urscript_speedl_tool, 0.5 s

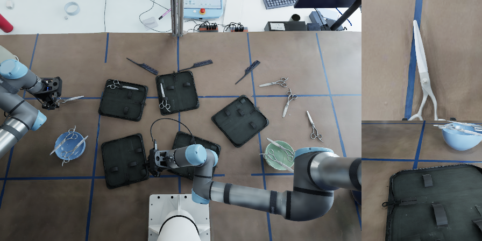R -156 1021 99, -75 66 -7, -8 1 100, 0. L -612 1012 411, 0 100 0, 10 0 -99, 56. Camera 1041, 1 96 29, 100 -1 0

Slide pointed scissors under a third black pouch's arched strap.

speedl(in_tool([-0.002, 0.000, 0.002, 0.00, 0.01, 0.02]), a=5) # right
rq_move(255) # right
speedl(in_tool([0.000, 0.000, -0.033, 0.00, 0.00, 0.00]), a=5) # left
rq_move(114) # left
